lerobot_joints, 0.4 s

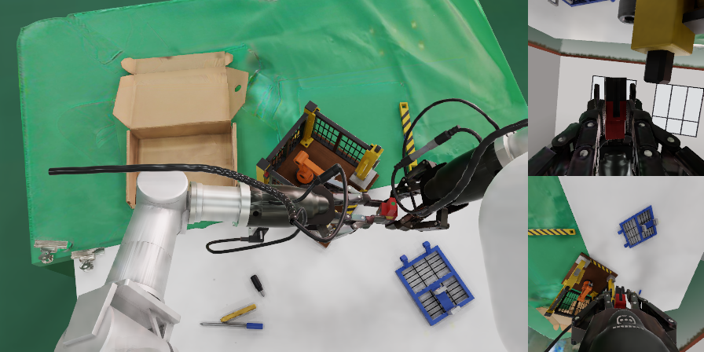R joints 87 51 -156 99 -86 70 48, 313 -71 206, -4 51 -86, -98 13 13, 38. L joints -69 -33 146 -50 45 -79 20, 319 -41 220, -12 -96 -24, 99 -10 -11, 23. Camera 148 184 988, 33 -5 -94, -15 -99 0
{"right_j1.pos": 86.7, "right_j2.pos": 51.4, "right_j3.pos": -156.2, "right_j4.pos": 99.2, "right_j5.pos": -85.8, "right_j6.pos": 69.8, "right_j7.pos": 47.7, "right_grip.pos": 32, "left_j1.pos": -68.6, "left_j2.pos": -32.9, "left_j3.pos": 145.9, "left_j4.pos": -49.5, "left_j5.pos": 44.9, "left_j6.pos": -79.5, "left_j7.pos": 20.4, "left_grip.pos": 20}

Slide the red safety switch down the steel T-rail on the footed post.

{"right_j1.pos": 85.0, "right_j2.pos": 50.4, "right_j3.pos": -155.3, "right_j4.pos": 98.9, "right_j5.pos": -87.3, "right_j6.pos": 69.7, "right_j7.pos": 47.8, "right_grip.pos": 31, "left_j1.pos": -68.6, "left_j2.pos": -32.9, "left_j3.pos": 145.9, "left_j4.pos": -49.5, "left_j5.pos": 44.9, "left_j6.pos": -79.5, "left_j7.pos": 20.4, "left_grip.pos": 0}
